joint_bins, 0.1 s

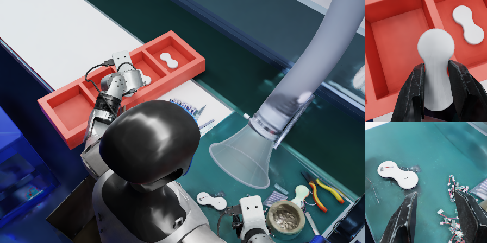R joints 7 -33 16 -32 7 31 34, 219 -70 76, 49 67 -56, 82 -56 5, 37. L joints -23 46 31 16 -77 55 68, 265 443 101, 26 59 -77, 91 -41 -1, 21. Camera -162 -245 989, 41 42 -81, 72 -70 0

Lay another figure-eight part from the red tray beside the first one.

119 126 117 128 133 144 127 129 138 121 122 101 124 132 127 29
